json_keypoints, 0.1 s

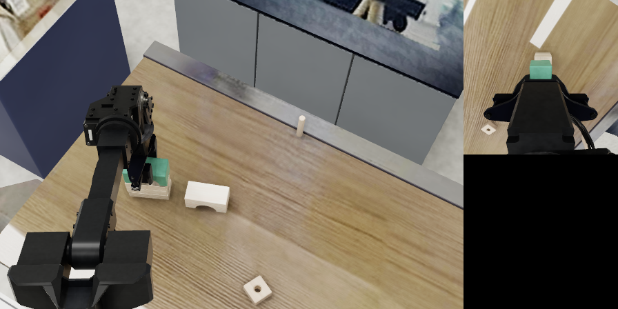R 319 177 78, 0 1 -100, 92 39 0, 29. Camera 7 -125 841, 44 24 -87, 47 -88 0
{"arm": {"points": [318.6, 175.7, 197.6, 296.3, 167.2, 77.5, 341.1, 186.1, 77.7]}}

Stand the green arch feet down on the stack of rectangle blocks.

{"arm": {"points": [318.2, 177.5, 197.5, 297.6, 171.2, 77.4, 338.2, 187.8, 77.6]}}
